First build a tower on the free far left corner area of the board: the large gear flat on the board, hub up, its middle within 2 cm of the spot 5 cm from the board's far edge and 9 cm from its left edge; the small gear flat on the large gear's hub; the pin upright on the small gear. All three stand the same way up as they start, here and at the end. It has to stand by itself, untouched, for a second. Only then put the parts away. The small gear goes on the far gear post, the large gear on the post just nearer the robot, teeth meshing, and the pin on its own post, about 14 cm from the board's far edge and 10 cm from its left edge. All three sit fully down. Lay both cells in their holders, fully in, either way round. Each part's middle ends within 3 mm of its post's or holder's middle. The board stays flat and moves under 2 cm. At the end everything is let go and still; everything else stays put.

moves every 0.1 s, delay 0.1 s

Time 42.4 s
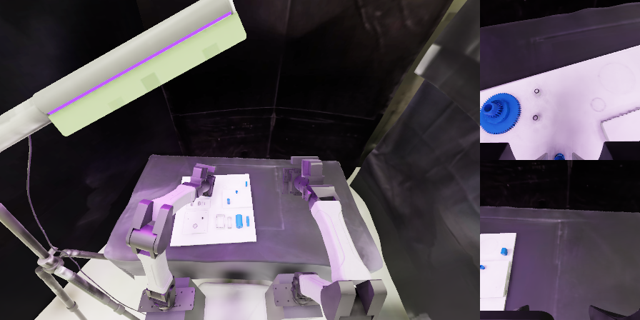C548 R559668363497566575600500503074 L466713386516573567597499477029

L499519497495499501500
L498518497495499501500
L498518497495499501500
L499518497495500501500
L499515498496500501500
L499508499
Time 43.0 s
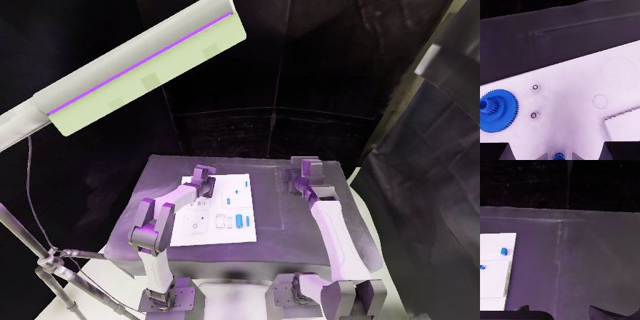C548 R559668363497566575600500503074 L466716386516575565597499477029

hold
hold
hold
L500499500500500500479
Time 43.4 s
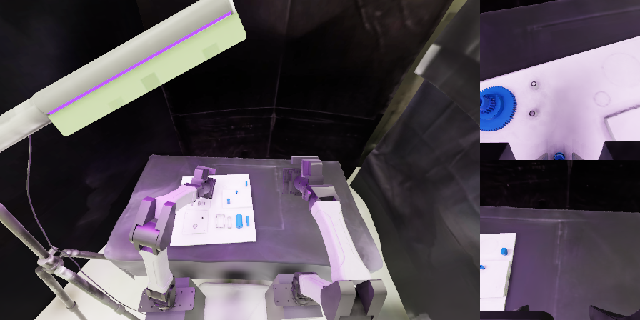C548 R559668363497566575600500503074 L466718386515576564597499477029

L499499500500500500479
L499499501500500500492
hold
hold
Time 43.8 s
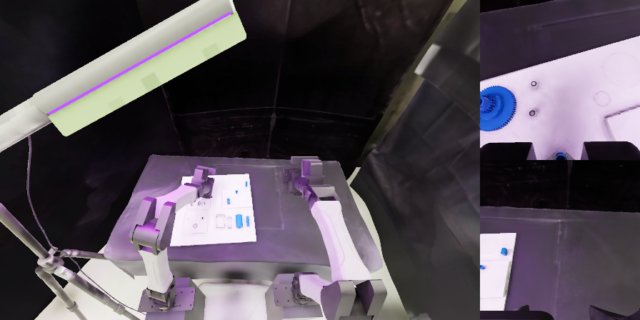C548 R559668363497566575600500503074 L466718385515576564597499477010

hold
L501491502502500500500
L501483503504500499500
L500468504504499499500
L499453505504497499500
L492436517506495499500
L486422531509492498500
L489434529510493498500
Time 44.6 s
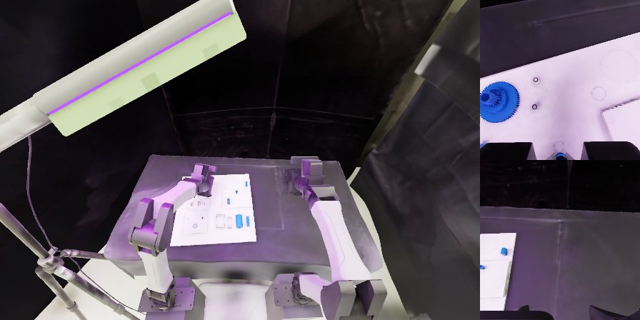C548 R559668363497566575600500503074 L465711384514580559598499478010

L480454532509492498500
L472476529505492499500
L467484534503491500500
L475493526502493500500
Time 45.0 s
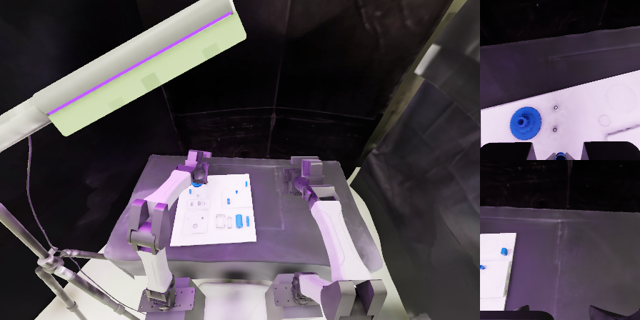C548 R559668363497566575600500503074 L460698394511575565599499485010

L479499522501495501500
L482500521501496501500
L480498523502496501500
L479498521502496501500
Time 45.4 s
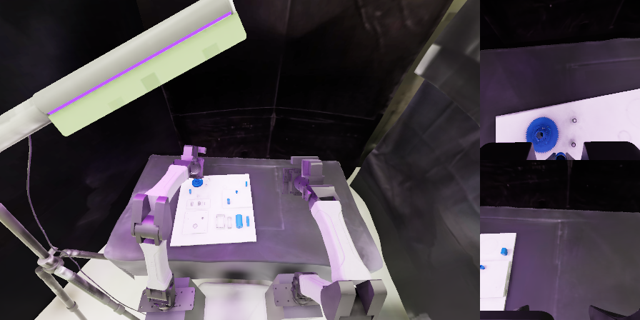C548 R559668363497566575600500503074 L453699401507576564599499490010

L482498517502496501500
L488496513
L492499509
L493501508
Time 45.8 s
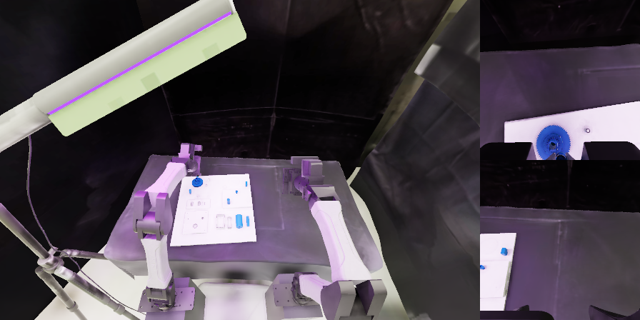C548 R559668363497566575600500503074 L449700404505576564600499493010

L493503508
L492505508
L492506508
L492507506
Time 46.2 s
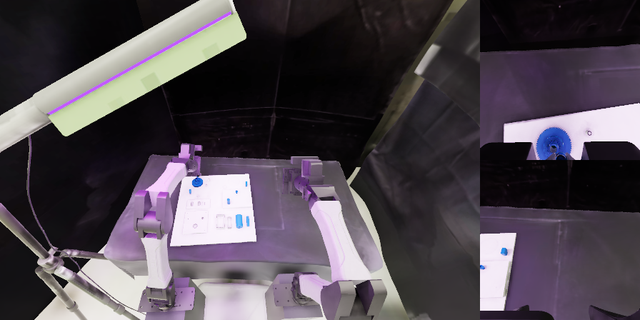C548 R559668363497566575600500503074 L449701406505576565600499494010

L493507504
L494506502
L494506502
L494505502
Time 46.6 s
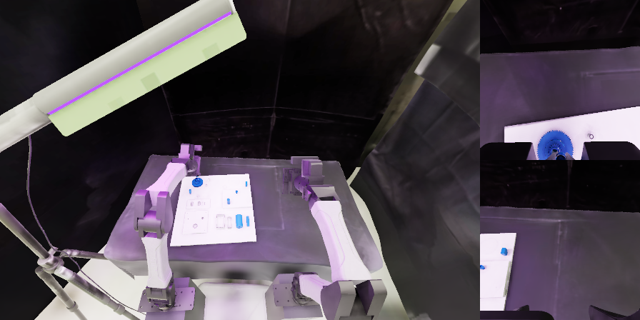C548 R559668363497566575600500503074 L449701406505575565600499494010

L494505502
L495505500
L496505499
L498504499
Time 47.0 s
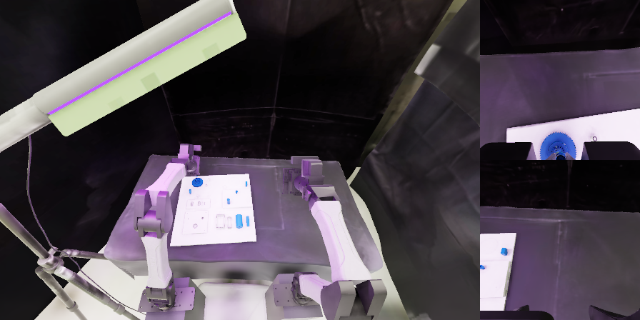C548 R559668363497566575600500503074 L447702407504575566600499494010

L499502499
hold
hold
hold
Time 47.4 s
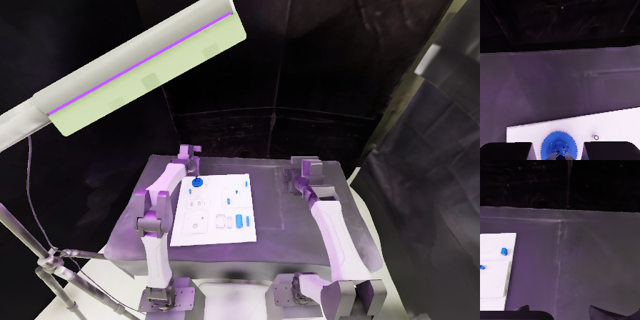C548 R559668363497566575600500503074 L447703407504575566600499494010

L500502499500499500500
L501505497
L501505497
L501504497
L501502500
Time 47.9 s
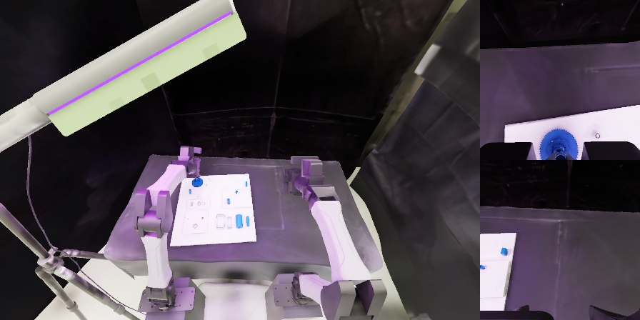C548 R559668363497566575600500503074 L447705406504576565600499494010

L502502500
L501503500
L501502500
L501502499
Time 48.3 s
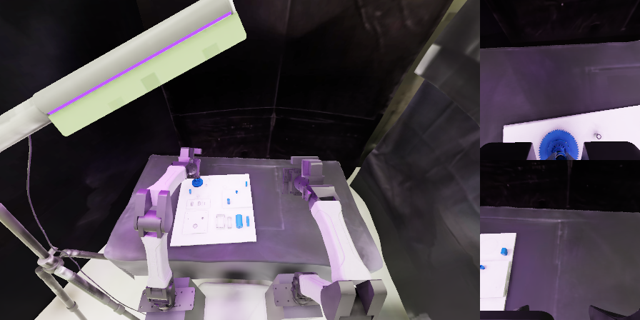C548 R559668363497566575600500503074 L447707406504575566600499494010

L501502499
L501500500
L501500500
hold
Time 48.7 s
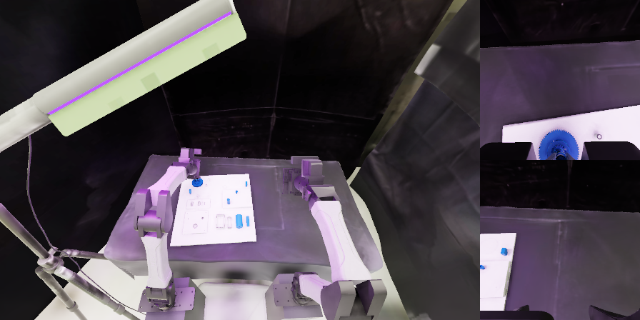C548 R559668363497566575600500503074 L447707406504575566600499494010

hold
L501499500500499499519
L501500500500499499519
L501500499499499499512
hold
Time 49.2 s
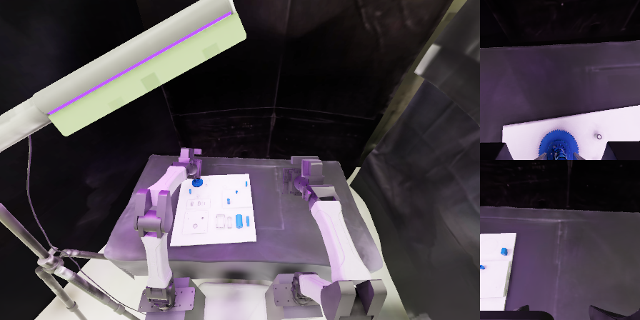C548 R559668363497566575600500503074 L447707406504575566600499494030

hold
hold
hold
hold
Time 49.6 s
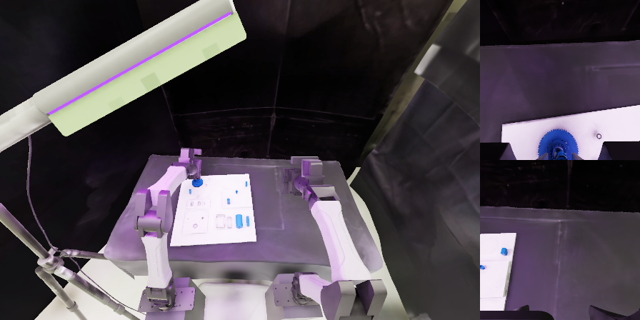C548 R559668363497566575600500503074 L447708406504576565600499495028

L501492501502501500500
L500486501
L500483498
L500478496
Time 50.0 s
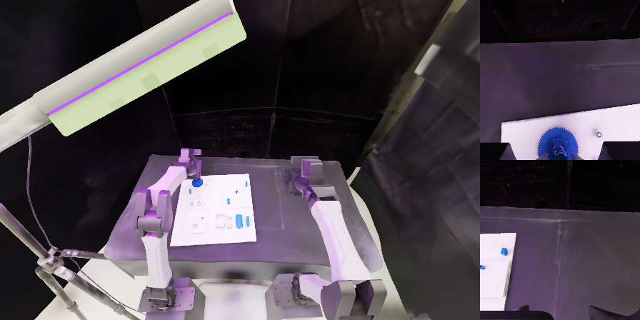C548 R559668363497566575600500503074 L447708405504577564600499495028

L499475495503501500500
L499471493503501500500
L499470497504501500500
L500469501506501500500
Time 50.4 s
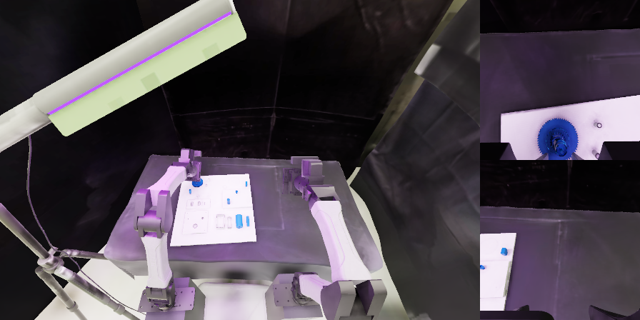C548 R559668363497566575600500503074 L447709402504580560600499495028

L500471503507501500500
L500471504507501500500
L500472504507501500500
L500472504507501500500
L500475503506501500500
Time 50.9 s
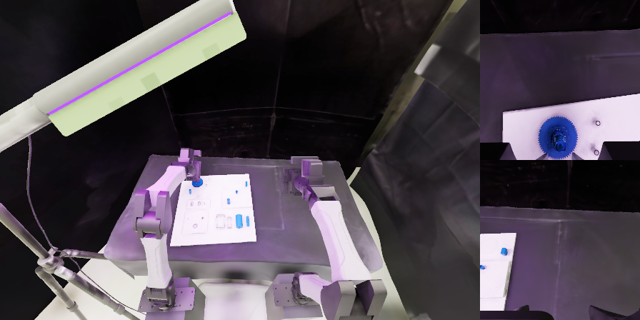C548 R559668363497566575600500503074 L447707402504579561600499495028

L500484503504501500500
L500495502
L500501502
L500502502
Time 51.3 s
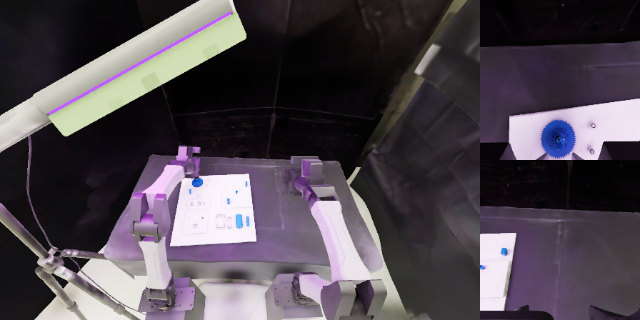C548 R559668363497566575600500503074 L447701402504576565600499495028

L499502502
L499502501
L499502501
L499502501
L499502501
L499502501
L499503501
L500503500
L500503500
L500503500
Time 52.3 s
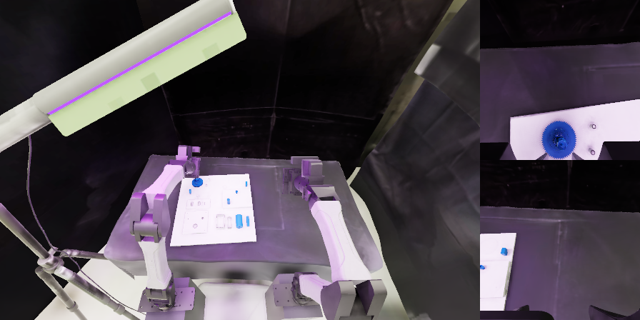C548 R559668363497566575600500503074 L447700403504576565600499495028

L500511500500500503500
L501518500502500505500
L501522497500500506500
L500531489497500507500
L502529490498500508500
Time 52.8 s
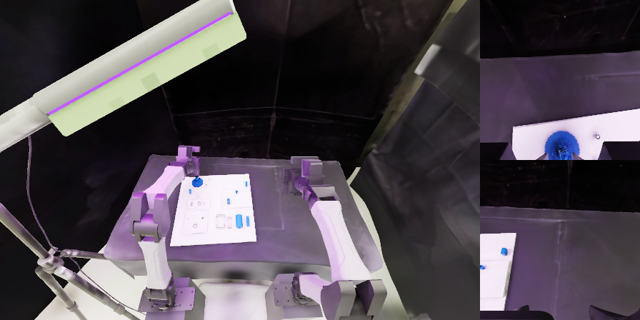C548 R559668363497566575600500503074 L446701406502571570600502495028

L504527490499500507500
L505524490500500507500
L504520492501500506500
L503514494501500505500
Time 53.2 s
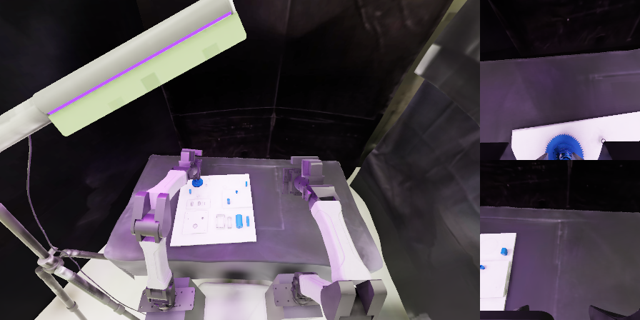C548 R559668363497566575600500503074 L446705407499568574600507495028

L503510495501500504500
L504508494500500503500
L505509492499500503500
L505510490498500502500
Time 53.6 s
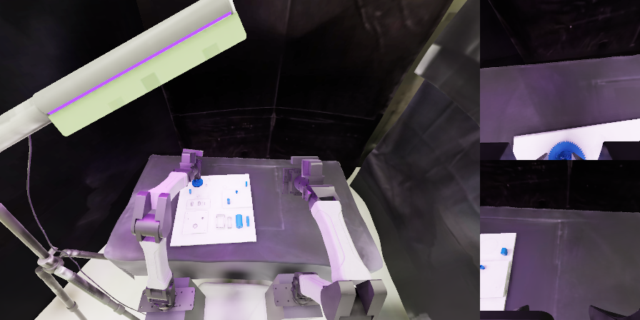C548 R559668363497566575600500503074 L446705409497564577599509496028

L505510490497501502500
L504510489497501502500
L504509489497501502500
L504510489497500502500
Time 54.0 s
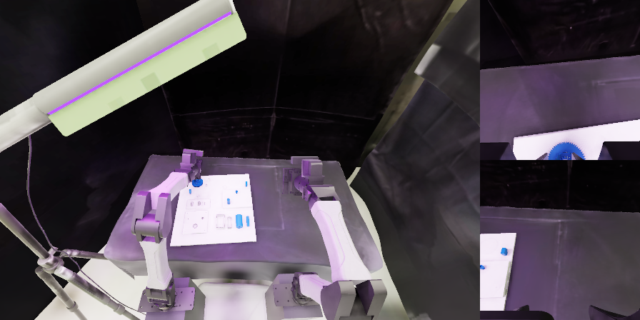C548 R559668363497566575600500503074 L446705409497564577599510496028

L505510489497500501500
L504506492
L503500496
L501497498
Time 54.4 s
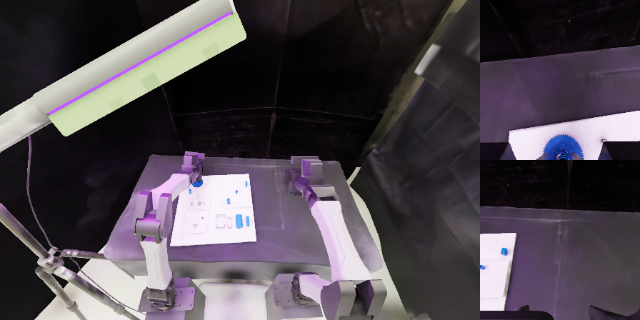C548 R559668363497566575600500503074 L447708407496566575599511495028

L500497499
L500496499
L500495500
L500495500
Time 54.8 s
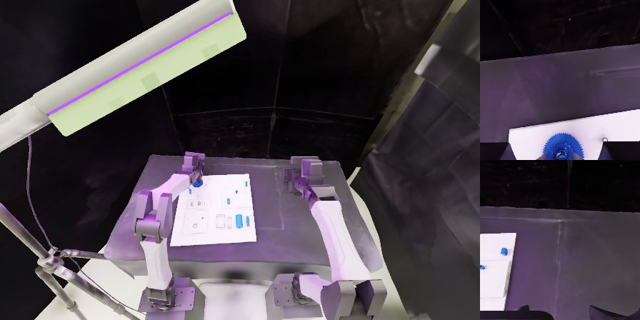C548 R559668363497566575600500503074 L447708406496566575599511496028

L500497500
hold
hold
hold
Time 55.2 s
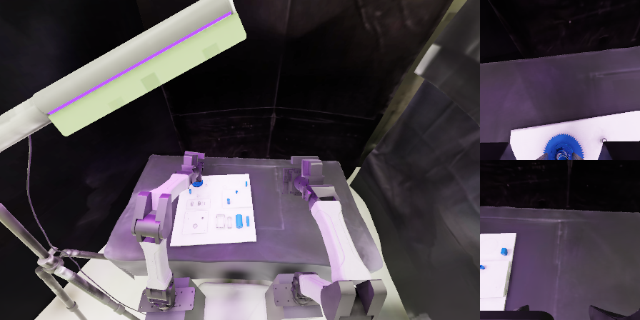C548 R559668363497566575600500503074 L447707406496565576599511496028

hold
L502501500
L503501500
L503501500500500500480
L502500500500500500480
L501501500500500500492
hold
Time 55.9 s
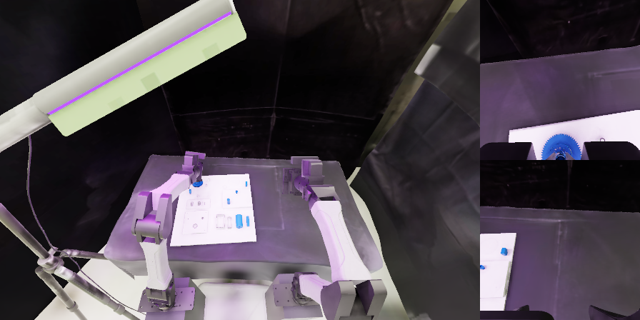C548 R559668363497566575600500503074 L447707406496565576599511495010

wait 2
L500498500
L500495501
L500493501501500500500
L500490501
L500491503499500498500
L499491504496500496500
L499490508494500493500
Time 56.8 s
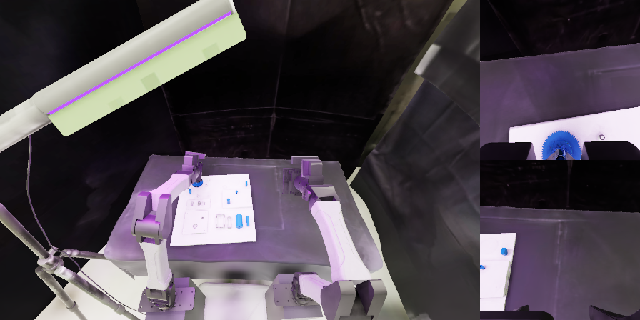C548 R559668363497566575600500503074 L447707405496568574599511495010

L499489512493501490500
L498494514493500490500
L496504511492500490500
L498511508494500493500
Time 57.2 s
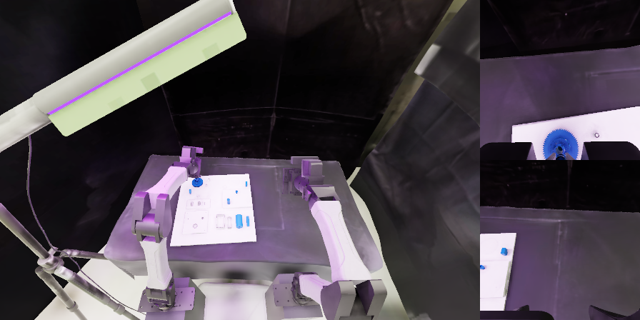C548 R559668363497566575600500503074 L447701405500573569600505495010

L500511507496501494500
L501509507498501496500
L500508508499500497500
L498507508499500497500
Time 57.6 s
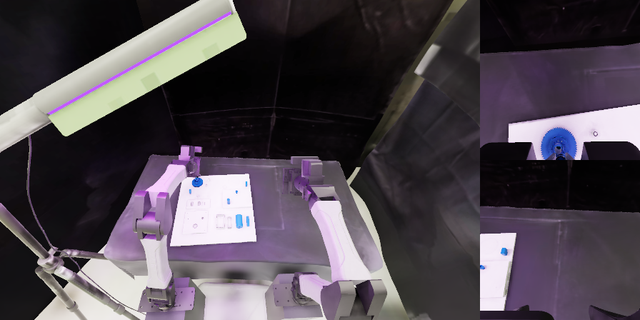C548 R559668363497566575600500503074 L448702405502575566600502494010

L498507508499500497500
L498507506
L498505503
L500502501
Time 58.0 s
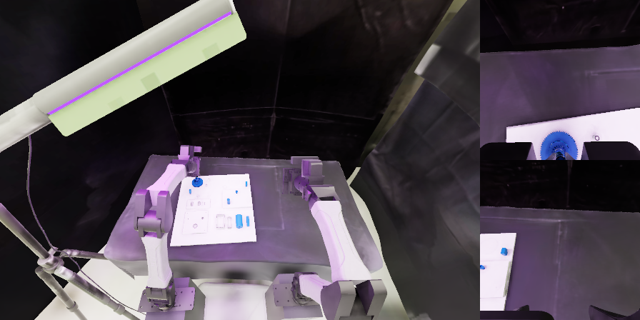C548 R559668363497566575600500503074 L447704407504575566600500494010

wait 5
L498501501
L497502501
L497504501
L498507501
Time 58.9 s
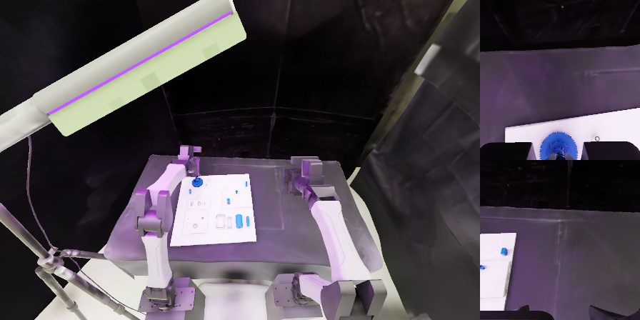C548 R559668363497566575600500503074 L447704407504575566600499494010

L499509501
L499510499
L499511497
L499512496
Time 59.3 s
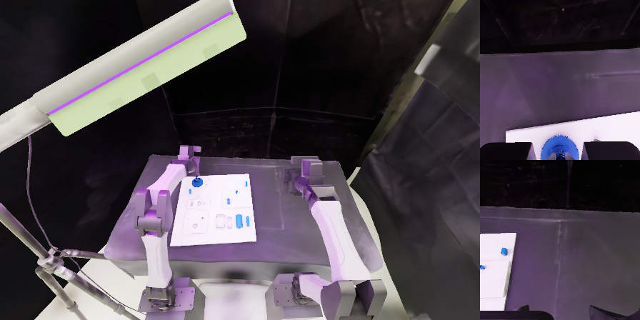C548 R559668363497566575600500503074 L447704408504574567600499495010

L499512495
L499513495497500501500
L499513494497500501500
L499513494497500501500
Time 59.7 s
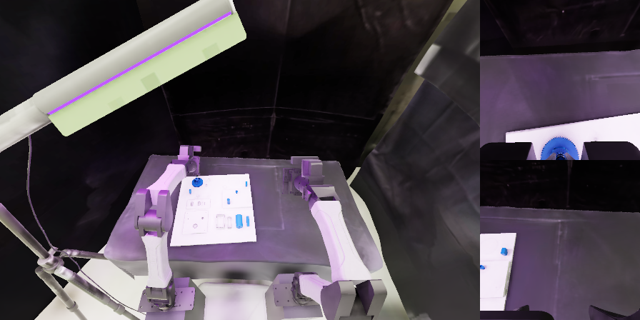C548 R559668363497566575600500503074 L447704409504574567600499495010

L498511494
L499511494
L499509495
L499505498
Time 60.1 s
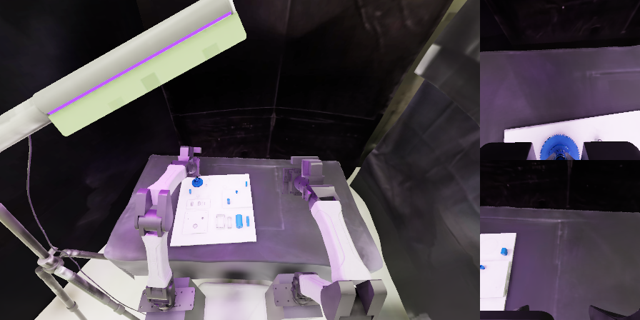C548 R559668363497566575600500503074 L447707407504575566600499495010

L499502499
hold
hold
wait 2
L500499500500500500519
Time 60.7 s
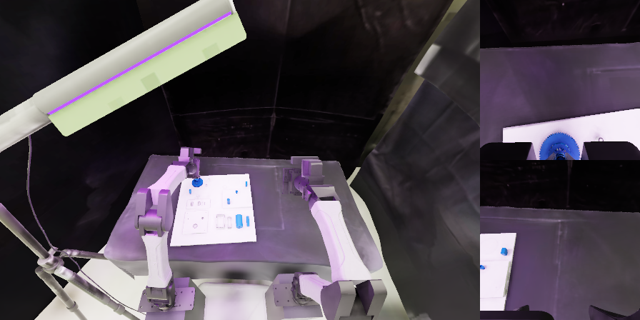C548 R559668363497566575600500503074 L447707407504575565600499495010

L500499500500500500519
L500499500500500500513
hold
hold
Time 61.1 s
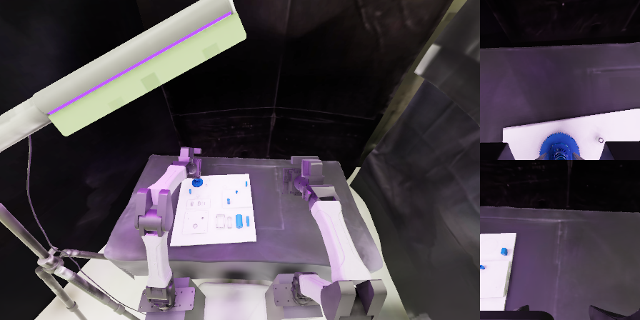C548 R559668363497566575600500503074 L447707407504575565600499495029

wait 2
L500494499501500500500
L500488499
L500484495
L500480493
L500476492502500500500
L500473490502500500500
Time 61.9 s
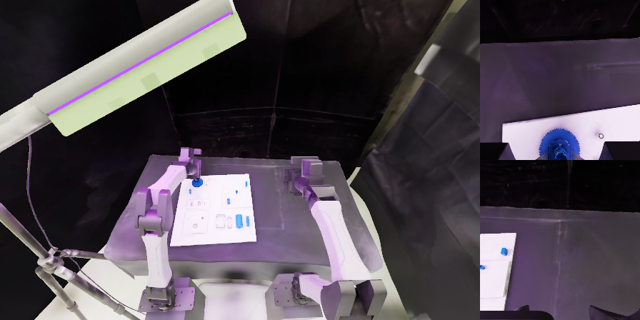C548 R559668363497566575600500503074 L447708406504577563600499495029

L500473493
L501475497504500500500
L501479498503500500500
L501481498
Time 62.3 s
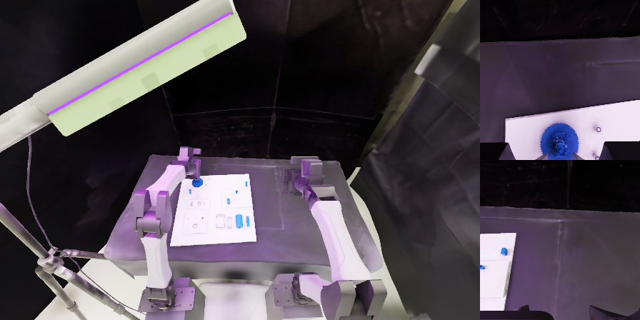C548 R559668363497566575600500503074 L447706404504578563600499495029

L501481499504500500500
L501480501504500500500
L501482501504500500500
L501487501
